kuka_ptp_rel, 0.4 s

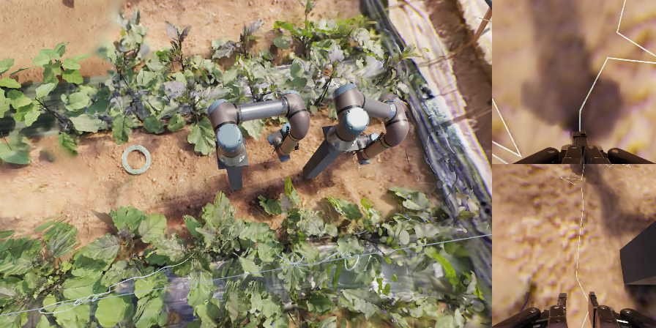R joints -169 17 81 -209 -100 -170, -190 207 254, 10 37 -92, 99 -1 11, 27. L joints 178 31 65 -180 -86 340, -143 707 96, -8 -8 -99, -94 -32 10, 1. Camera 475 -292 2102, -30 4 -95, 14 99 0

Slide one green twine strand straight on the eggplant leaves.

R: GRIP(26.0)
L: PTP_REL {A1 -2.97, A2 4.55, A3 -0.53, A4 -12.26, A5 4.30, A6 -1.37}
L: GRIP(0.3)
